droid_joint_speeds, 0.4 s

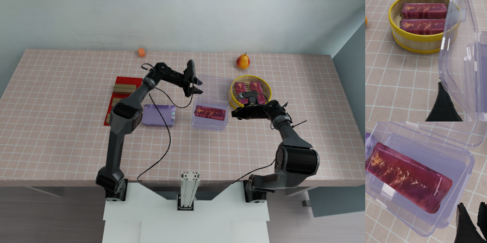R joints -7 83 -47 45 44 -51, 319 -225 129, 40 45 -80, 34 -88 -32, 16. L joints -22 130 -113 -58 61 87, 438 -59 162, 5 -82 -56, -100 -5 -1, 47. Camera -183 18 999, 46 0 -89, 1 -100 1

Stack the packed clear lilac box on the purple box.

[0.00, 0.03, 0.13, 0.17, -0.14, 0.16, 0.86, -0.07, -0.61, 0.96, -0.23, -0.37, 0.23, 0.29]
